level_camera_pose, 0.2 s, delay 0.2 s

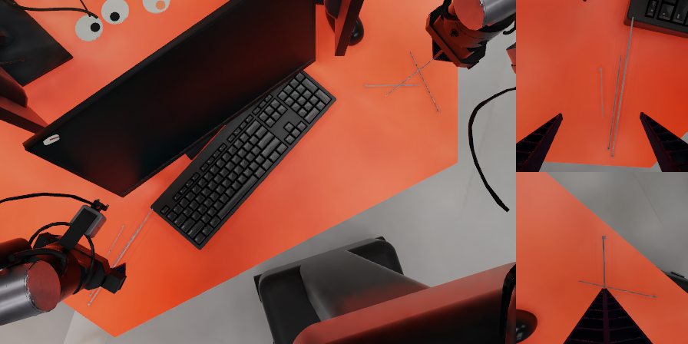R 365 806 324, 14 98 10, 61 0 -79, 2. L -313 809 -75, 9 98 16, 88 0 -47, 103. Camera 866, 0 99 10, 100 0 0
R591702331514598510561500421002 L422702231509598516588500453103

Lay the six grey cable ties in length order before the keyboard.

R587700325511598513578500437000 L422702231509598516588500453028
